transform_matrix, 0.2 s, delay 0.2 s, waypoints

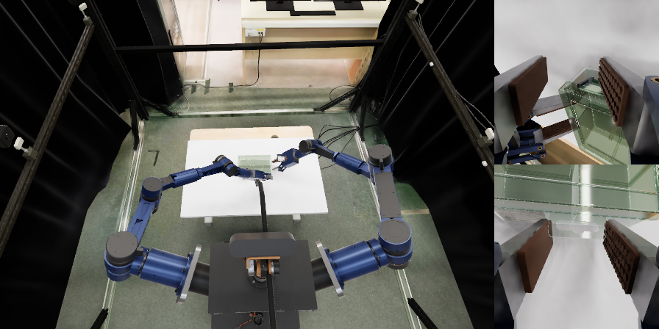R 600 -141 33, 15 54 -83, 99 -1 17, 39. L 506 -93 55, 24 -58 -78, 20 82 -54, 40. Camera -144 39 1370, 49 -1 -87, -3 -100 0
right matrix: -0.084 0.986 0.147 0.600 0.840 -0.009 0.542 -0.141 0.535 0.169 -0.827 0.033; gripper: 0.039
left matrix: -0.949 0.201 0.242 0.506 0.025 0.816 -0.578 -0.093 -0.313 -0.543 -0.779 0.055; gripper: 0.040

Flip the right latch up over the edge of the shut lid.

right matrix: -0.091 0.984 0.151 0.597 0.841 -0.006 0.542 -0.137 0.534 0.176 -0.827 0.033; gripper: 0.000
left matrix: -0.950 0.199 0.242 0.512 0.025 0.818 -0.575 -0.096 -0.312 -0.540 -0.782 0.057
